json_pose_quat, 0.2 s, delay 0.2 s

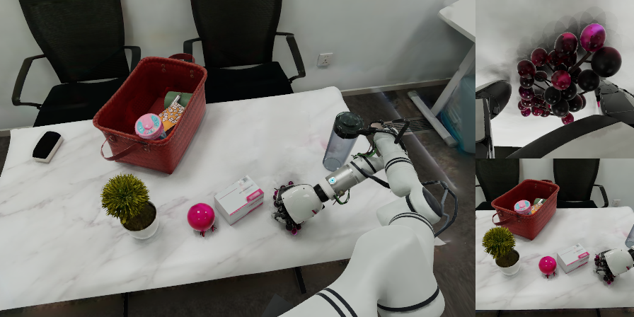R 222 -261 18, 47 -32 -82, 57 82 0, 88, tips 47 31 151, 47 147 164, 17 89 88, 0 92 82, -18 95 79. Camera 117 220 849, 31 -53 -79, -86 -51 0
{"arm": {"position": [0.222, -0.261, 0.018], "rotation": [0.286, 0.285, 0.910, -0.089], "gripper": 0.088, "thumb": [0.047, 0.031, 0.151], "index": [0.047, 0.147, 0.164], "middle": [0.017, 0.089, 0.088], "ring": [0.000, 0.092, 0.082], "little": [-0.018, 0.095, 0.079]}}

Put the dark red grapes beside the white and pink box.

{"arm": {"position": [0.222, -0.262, 0.019], "gripper": 0.049, "thumb": [0.047, 0.035, 0.152], "index": [0.046, 0.143, 0.164]}}
